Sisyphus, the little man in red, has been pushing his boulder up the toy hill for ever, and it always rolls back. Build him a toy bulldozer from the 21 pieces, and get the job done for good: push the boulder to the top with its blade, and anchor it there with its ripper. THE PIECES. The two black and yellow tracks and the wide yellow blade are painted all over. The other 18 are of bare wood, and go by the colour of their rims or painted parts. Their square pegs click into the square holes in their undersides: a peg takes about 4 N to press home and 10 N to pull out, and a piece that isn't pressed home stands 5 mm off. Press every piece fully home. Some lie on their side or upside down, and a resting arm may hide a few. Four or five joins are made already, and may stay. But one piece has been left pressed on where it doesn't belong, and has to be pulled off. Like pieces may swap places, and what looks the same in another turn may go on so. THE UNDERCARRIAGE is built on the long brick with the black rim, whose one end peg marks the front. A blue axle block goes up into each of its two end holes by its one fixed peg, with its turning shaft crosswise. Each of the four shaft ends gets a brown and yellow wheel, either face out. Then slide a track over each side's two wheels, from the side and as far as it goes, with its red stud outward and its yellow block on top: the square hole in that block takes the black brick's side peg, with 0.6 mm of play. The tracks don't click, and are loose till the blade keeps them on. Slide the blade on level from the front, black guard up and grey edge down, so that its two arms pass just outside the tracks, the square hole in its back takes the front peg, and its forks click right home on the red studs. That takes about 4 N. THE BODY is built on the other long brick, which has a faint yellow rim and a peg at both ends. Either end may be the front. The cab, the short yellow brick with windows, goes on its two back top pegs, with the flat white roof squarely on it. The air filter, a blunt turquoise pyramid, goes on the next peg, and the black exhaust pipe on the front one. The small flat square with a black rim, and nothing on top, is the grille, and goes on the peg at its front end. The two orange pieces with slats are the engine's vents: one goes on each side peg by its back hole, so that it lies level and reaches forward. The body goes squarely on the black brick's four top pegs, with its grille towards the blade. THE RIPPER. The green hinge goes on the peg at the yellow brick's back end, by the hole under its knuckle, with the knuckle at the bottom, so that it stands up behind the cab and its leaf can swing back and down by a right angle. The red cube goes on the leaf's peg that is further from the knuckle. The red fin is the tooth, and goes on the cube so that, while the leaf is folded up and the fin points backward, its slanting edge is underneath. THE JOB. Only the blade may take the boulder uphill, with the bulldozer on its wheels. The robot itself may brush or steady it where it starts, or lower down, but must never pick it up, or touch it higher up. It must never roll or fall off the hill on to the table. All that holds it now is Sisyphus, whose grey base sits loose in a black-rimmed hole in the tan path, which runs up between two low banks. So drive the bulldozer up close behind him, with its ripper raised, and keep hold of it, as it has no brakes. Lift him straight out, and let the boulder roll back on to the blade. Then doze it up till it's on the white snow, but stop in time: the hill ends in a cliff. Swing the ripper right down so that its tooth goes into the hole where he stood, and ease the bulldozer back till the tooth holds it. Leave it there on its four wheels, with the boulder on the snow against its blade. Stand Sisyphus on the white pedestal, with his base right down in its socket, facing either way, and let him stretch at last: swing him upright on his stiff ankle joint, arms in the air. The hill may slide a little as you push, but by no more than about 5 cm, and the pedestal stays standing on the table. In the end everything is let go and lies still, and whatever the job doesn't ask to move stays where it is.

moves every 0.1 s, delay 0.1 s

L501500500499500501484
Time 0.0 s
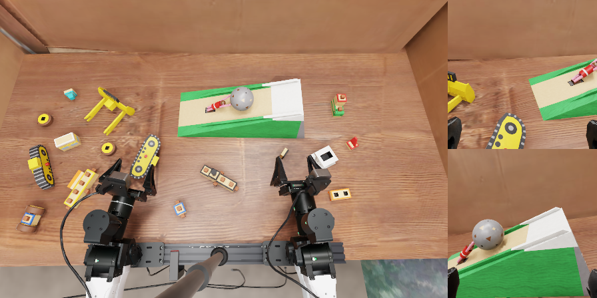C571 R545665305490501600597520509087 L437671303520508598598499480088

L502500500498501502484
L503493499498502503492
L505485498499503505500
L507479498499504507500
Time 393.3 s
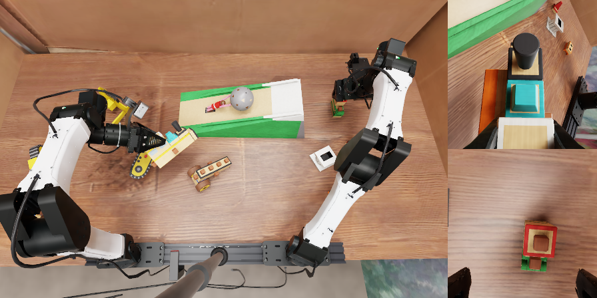C571 R600688365498595530600500505071 L456668318587549507545428447031

R511514504499505498500
R510515504499504498500
R508516502498503498500
R507515500498502498500
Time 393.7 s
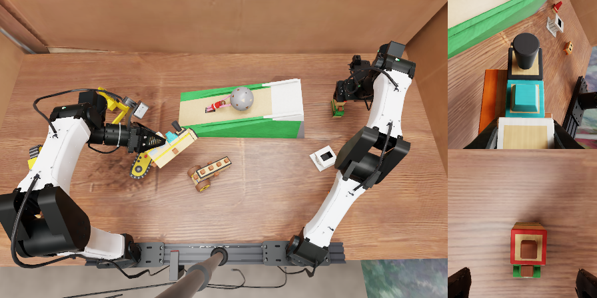C571 R602692366499596529600501501071 L456668318587549507545428447031

R505515501498502498500
R505513499498501498500
R503516497497501499500
R503519496496501499500
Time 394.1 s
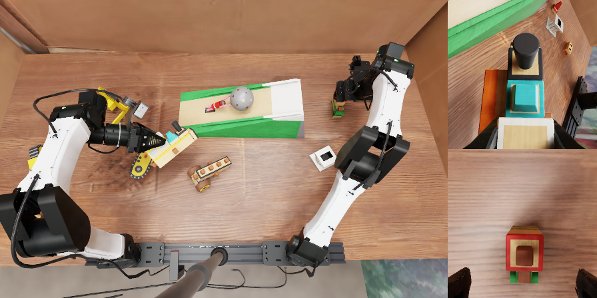C571 R603693367500595530600500500071 L456668318587549508545428447031

R502520494495501499500
R502520493495501500500
R502518494495501500500
R502516494496501499500
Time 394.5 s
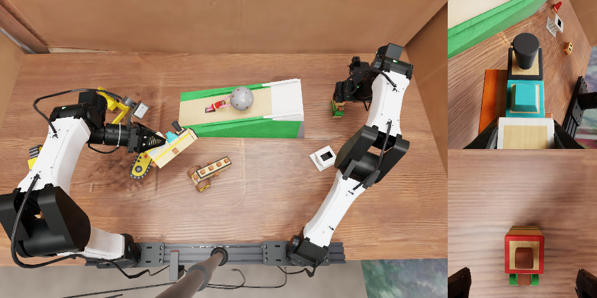C571 R603694367499596529600501500071 L456668318587549508545428447031

R502515495496501499500
R502513495496501499500
R502511496497501499500
R502511496497500499500
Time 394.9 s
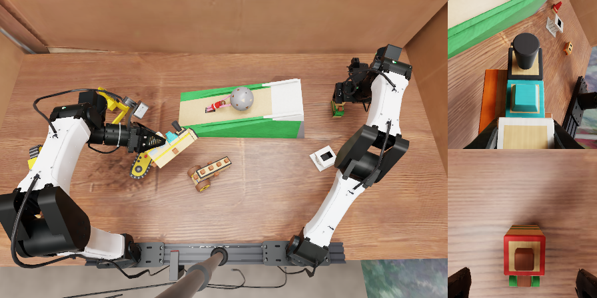C571 R603695366499596529600501499071 L456668318587549508545428447031

R502511496497500499500
R502511496497500499500
R502511496497500499500
R502511496497500499500
R502511496497500499500
R502509496
R501505498
hold
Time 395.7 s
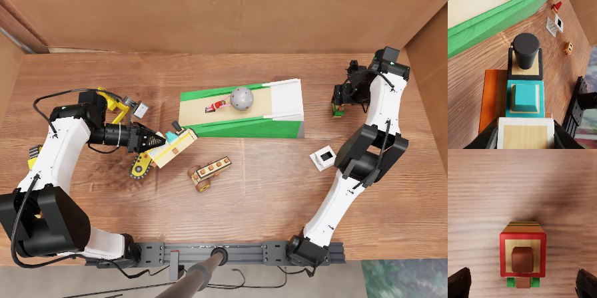C571 R603698365499597526600501499071 L456668318587549508545428447031

hold
hold
R500503501
R500505501
R499509501
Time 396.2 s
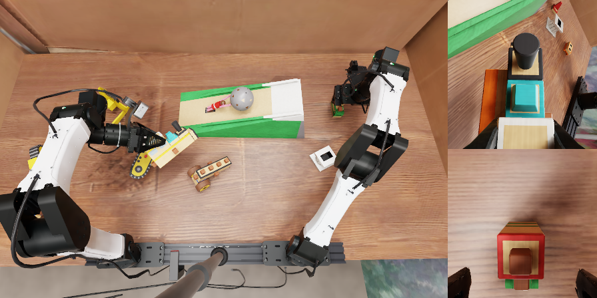C571 R604698365500597526600500499071 L456668318587549508545428447031

R498511501
R498516502
R497519502
R496515502
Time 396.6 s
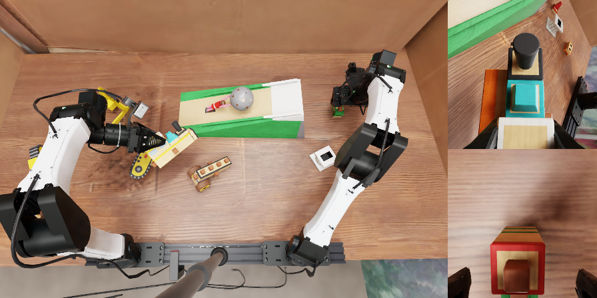C571 R604702366500596527600500499071 L456668318587549508545428447031

R496513502
R496510504
R496510504
R495508502
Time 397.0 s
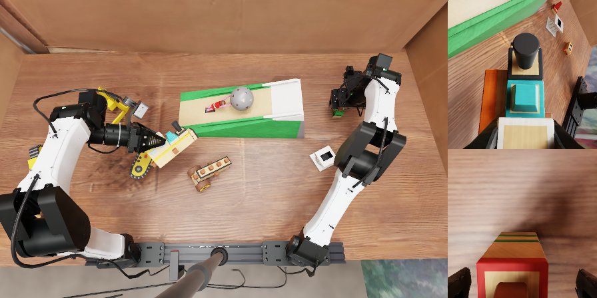C571 R605706367500596526600500499071 L456668318587549508545428447031

R495508502
R495507503
R496509503
R495510503
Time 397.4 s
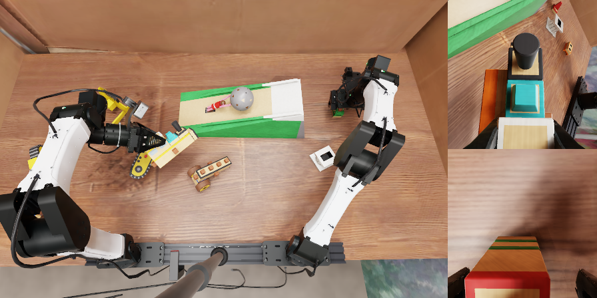C571 R605709367500596526600500499071 L456668318587549508545428447031

R495508502
R495504501
R496502502
R496500502
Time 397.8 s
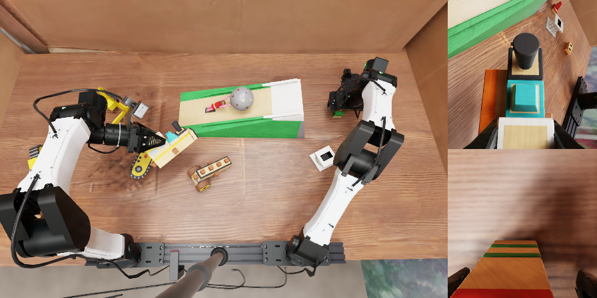C571 R605711367500597526600500499071 L456668318587549508545428447031

R496500502
R496500502
R495500502
R495500502
R495500502
R496499502
R496499502
R496499502
R496499502
R496499502
R492499503
R490499504501501500500
R488499505
R489497504
R491494505
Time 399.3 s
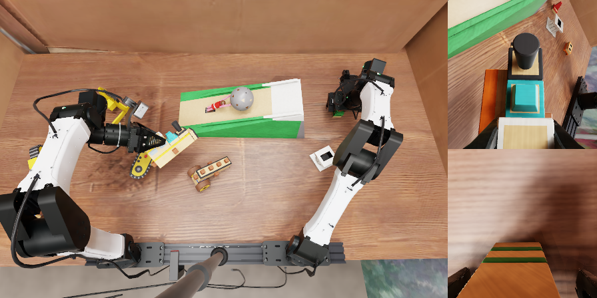C571 R604713367500597525600500498071 L456668318587549508545428447031

R495494503
R499493502
R499493502
R498494502
R497493502
R497493502
R497494502
R497493502
R497493502
R497494502
R497493502
R496493502
R497494502
R497493502
R497493502
R495491503
R495488504501497500500
R495488504
R497488505
R499490506
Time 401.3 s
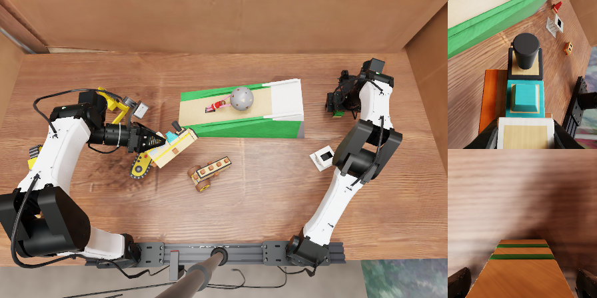C571 R603712366500597524600501497071 L456668318587549508545428447031

R501493505502499500500
R501493505
R499493506
R499493506
R499493506
R499493506
R499493506
R498493506
R499493506
R499493506
R498493506
R498493505
R498493505
R498493505
R498493505
R499489508504498499500
R500484512505497499500
R501484511505497499500
R500485510505497499500
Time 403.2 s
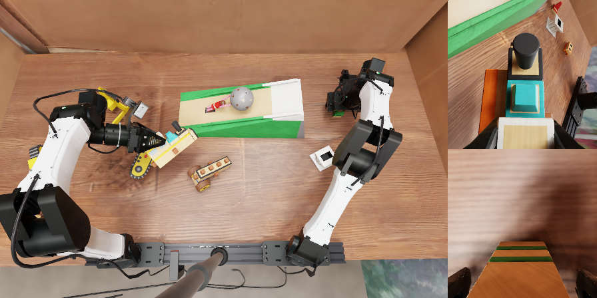C571 R604712367500597525600500498071 L456667318587549508545428447031

R498493505502498500500
R497496502
R497498501500499501500
R496500499
R497500499
R497500500
R497500499
R497500500
R497500499
R497500499
R497500499
R497500500
R497500499
R497499500
R497499500
R497499500
R497499500
R497499500500499501460
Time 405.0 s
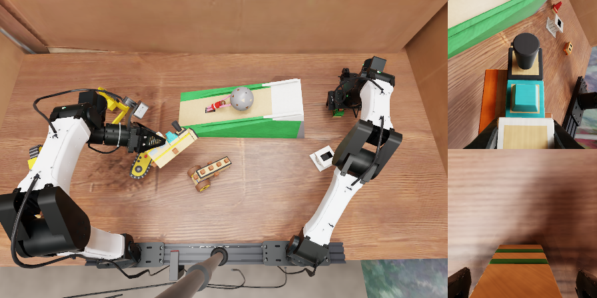C571 R604711368501597526600500498071 L456667318587549508545428447031

R497499500500499501460
R497499500500499501460
R497499500500499500468
R497499500500499500469
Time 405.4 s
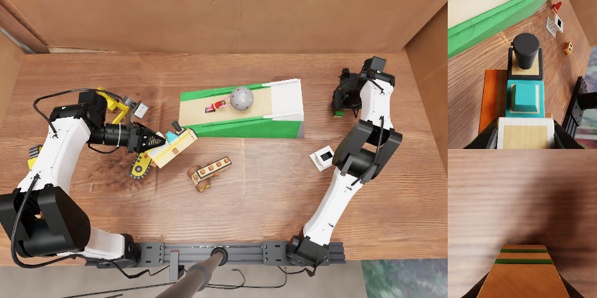C571 R604711368500597526600500498031 L456667318587549508545428447031

R498499500500499501469
R498499500500500501469
R497499500
R497499500
R497499500
R497499500
R497499500
R497499500
R497499500
R498499500
R499492503502499500490
R500485506503499499490
R500474507504499499490
R501464508506499498490
R500457509507499498490
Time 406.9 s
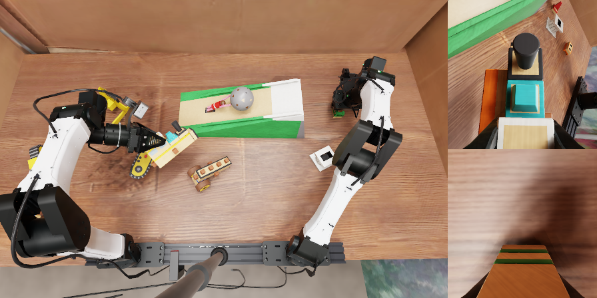C571 R604710367500597525600500498031 L456667318587549508545428447031

R498453507506499498490
R489442501507499498490
R481435496508499497490
R471432485506499498490
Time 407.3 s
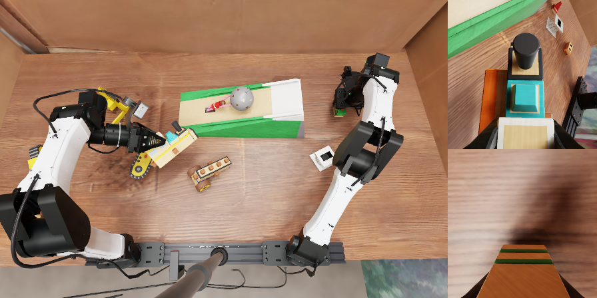C571 R603705366500597524600501498031 L456667318587549508545428447031

R462435478505499499490
R463446474503500499490
R467455473
R474463476
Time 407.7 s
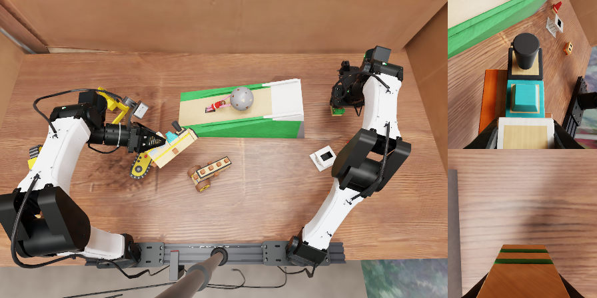C571 R592690358499597525600501501031 L456667318587549508545428447031

R476465475503501499490
R475464473503501499490
R476465474503501498490
R476466472504501498490
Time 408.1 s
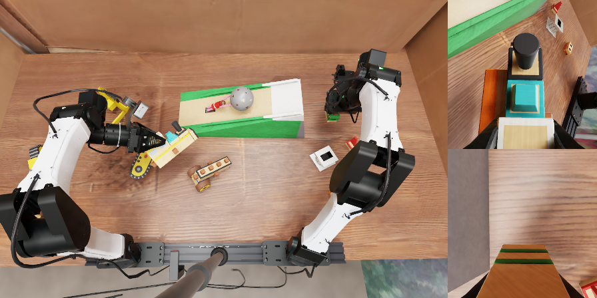C571 R584684350498597524600502500031 L456667318587549508545428447031

R476469469504501498490
R479472470503501498490
R479474470504501498490
R478477466503501498490
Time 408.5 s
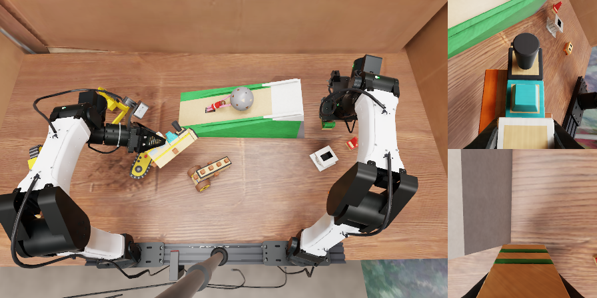C571 R577678340498597525600502501031 L456667318587549508545428447031

R480480467503501498490
R481481467503501498490
R481484464503501498490
R482487465503501499490
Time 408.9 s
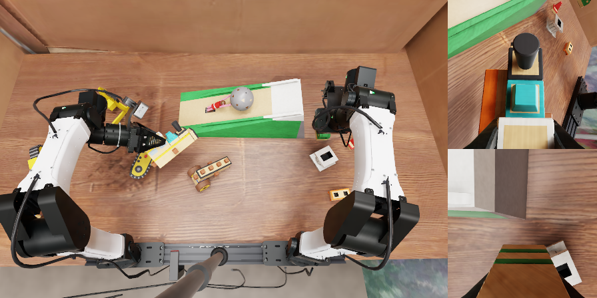C571 R570674329499597525600501501031 L456667318587549508545428447031

R480496468503500499490
R477505471
R480508478
R482514489
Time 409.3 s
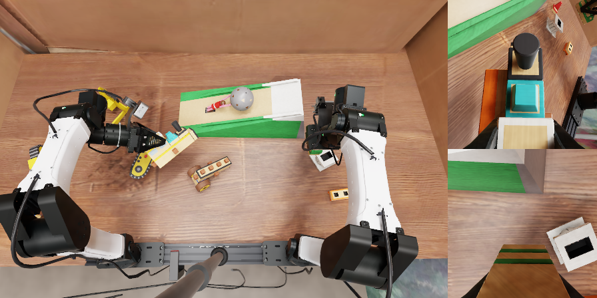C571 R563676319498597525600501503031 L456667318587549508545428447031

R483521498503502498490
R482526500
R481528497500502499490
R482530496
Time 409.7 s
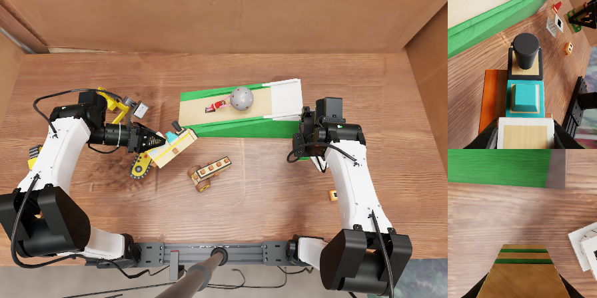C571 R556685318498596526600501504031 L456667318587549508545428447031

R482531495
R483533492
R485531492499502499490
R488528491
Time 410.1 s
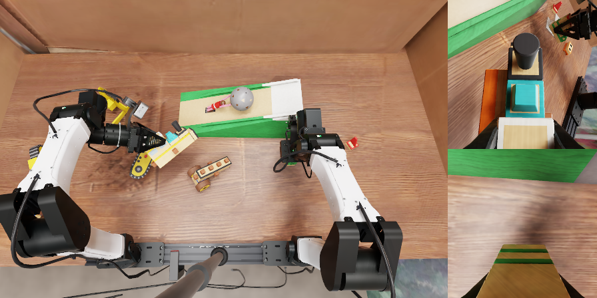C571 R550696317498596527600501504031 L456667318587549508545428447031

R491521494
R495517496
R497514498
R498513498
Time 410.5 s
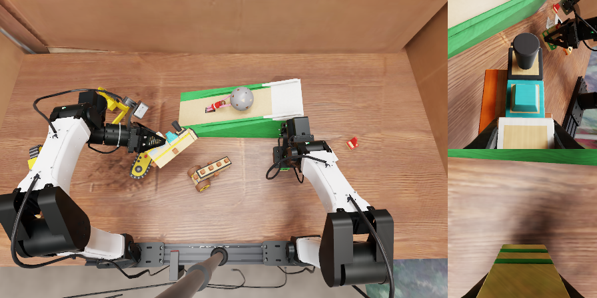C571 R547704315498597526600501504031 L456667318587549508545428447031

R499511498
R499508499
R500507499
R499508500
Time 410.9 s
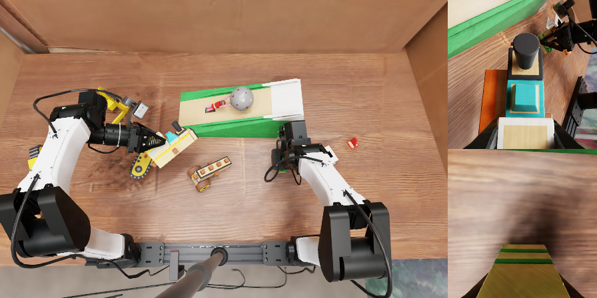C571 R546708314498597525600501503031 L456667318587549508545428447031

R500507500
R500505499
R500504499
hold
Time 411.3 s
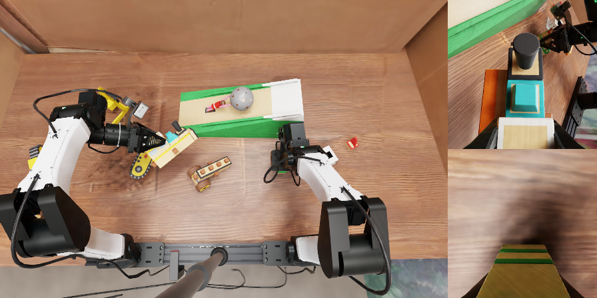C571 R546710314498597525600501503031 L456667318587549508545428447031

hold
hold
hold
hold
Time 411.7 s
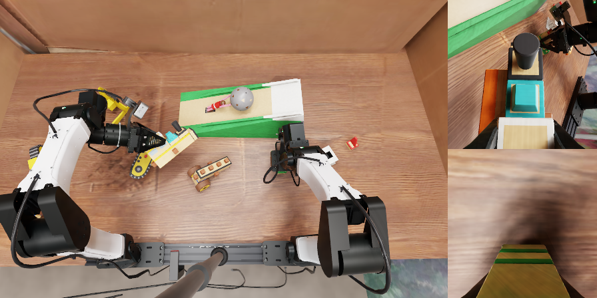C571 R546711314498597525600501503031 L456667318587549508545428447031

hold
hold
hold
hold
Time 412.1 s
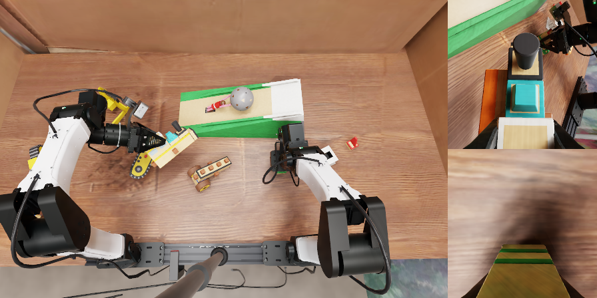C571 R546711314499597526600500502031 L456667318587549508545428447031

R500499500500500500521
R500499500500500500521
R500499500500500500518
hold
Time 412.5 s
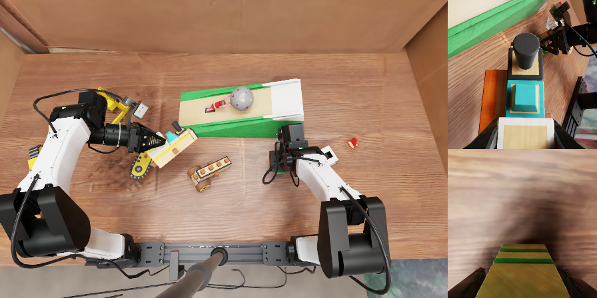C571 R546711314499597526600500502050 L456667318587549508545428447031

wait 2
R499491506503500500500
R499483510505500500500
R499476510505500500500
R499471510506499501500
R499467510506499501500
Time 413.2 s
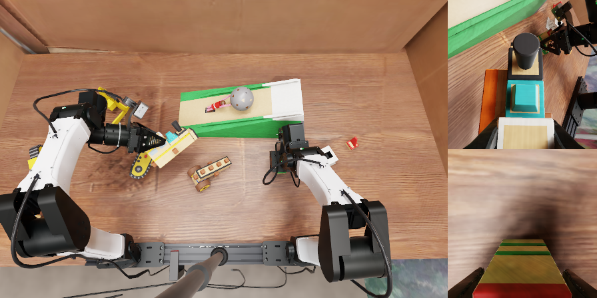C571 R546709313500597526600500502051 L456667318587549508545428447031

R499465507505499501500
R499462505504499501500
R499460505505499502500
R499457507505499502500
